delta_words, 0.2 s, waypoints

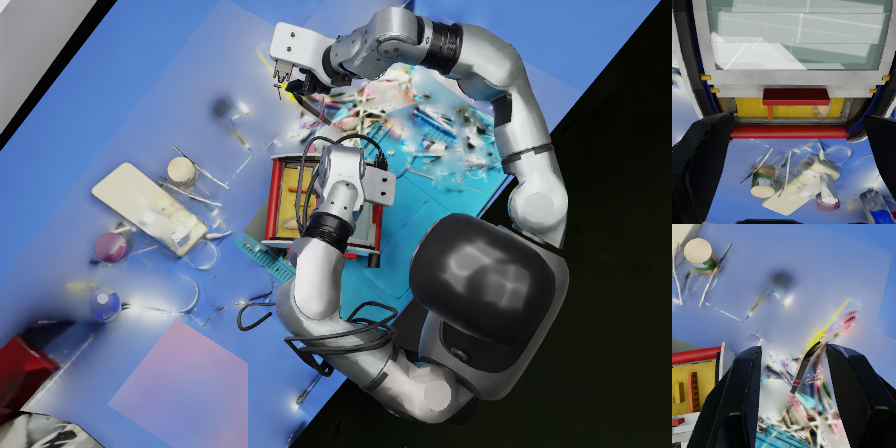R -61 973 397, -59 79 15, 25 0 97, 34. L -16 1060 239, -14 99 0, -11 -2 -99, 73. Camera 1206, 0 98 18, 100 0 0

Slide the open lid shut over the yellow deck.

R right 0 tipaway 0 open 1 L left 4 up 1 ccw 2 tipleft 1 open 1
